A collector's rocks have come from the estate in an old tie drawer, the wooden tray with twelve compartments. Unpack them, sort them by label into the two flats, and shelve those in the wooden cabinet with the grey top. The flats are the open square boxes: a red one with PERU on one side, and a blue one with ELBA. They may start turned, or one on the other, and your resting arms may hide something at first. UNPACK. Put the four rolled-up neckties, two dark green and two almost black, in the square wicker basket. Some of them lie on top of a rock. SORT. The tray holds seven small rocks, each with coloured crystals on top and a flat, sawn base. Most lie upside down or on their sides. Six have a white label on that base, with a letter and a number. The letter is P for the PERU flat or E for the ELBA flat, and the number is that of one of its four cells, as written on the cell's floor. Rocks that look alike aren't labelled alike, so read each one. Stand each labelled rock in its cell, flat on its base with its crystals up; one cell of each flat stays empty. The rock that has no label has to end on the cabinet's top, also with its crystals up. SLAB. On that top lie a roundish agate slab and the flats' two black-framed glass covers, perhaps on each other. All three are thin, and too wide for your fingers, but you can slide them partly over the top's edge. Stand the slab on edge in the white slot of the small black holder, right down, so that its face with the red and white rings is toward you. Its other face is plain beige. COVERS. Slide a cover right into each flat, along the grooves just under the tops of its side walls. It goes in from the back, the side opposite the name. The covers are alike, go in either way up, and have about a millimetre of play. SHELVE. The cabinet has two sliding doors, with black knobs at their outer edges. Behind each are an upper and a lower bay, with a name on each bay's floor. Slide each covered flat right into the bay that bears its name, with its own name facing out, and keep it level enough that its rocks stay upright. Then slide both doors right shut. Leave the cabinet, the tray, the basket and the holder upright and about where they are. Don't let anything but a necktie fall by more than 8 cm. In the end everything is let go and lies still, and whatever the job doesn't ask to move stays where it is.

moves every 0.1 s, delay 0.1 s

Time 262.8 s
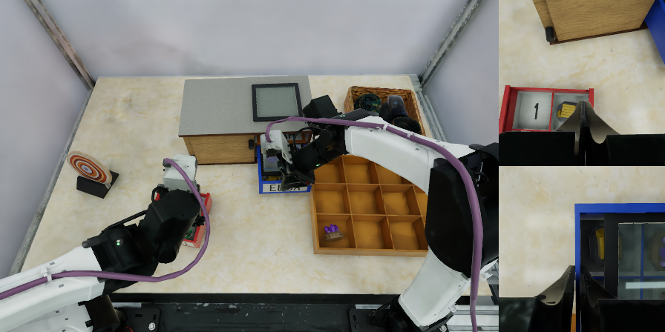C559 R518659332428568488497514599004 L466646323514541590599500484000

R498504510505500501497
R498504510505500500497
R498504510505500500497
R498504510505500500497
R499504509504500500497
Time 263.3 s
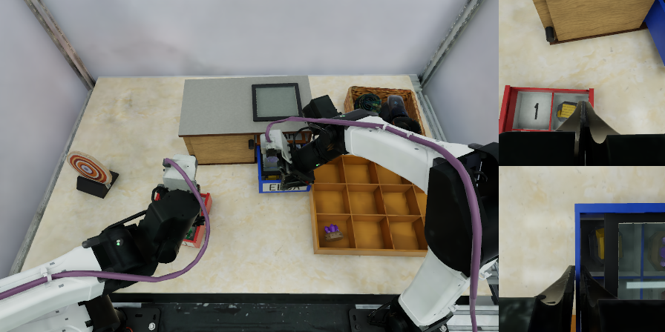C559 R517659332428568489497513599004 L466646323514541590599500484000

R500503507504500500497
R501502504
R501501502
R501501502
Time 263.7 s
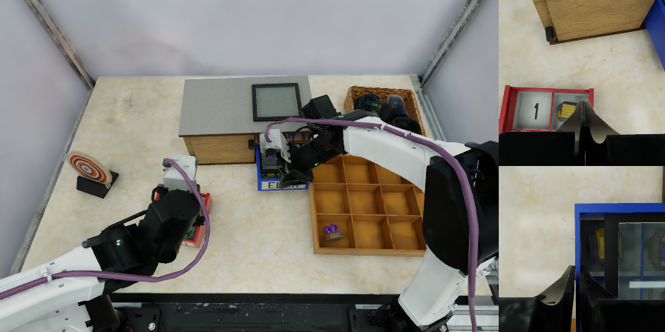C559 R517659334427568490497511599004 L466646323514541590599500484000

R501501502
hold
hold
hold
hold
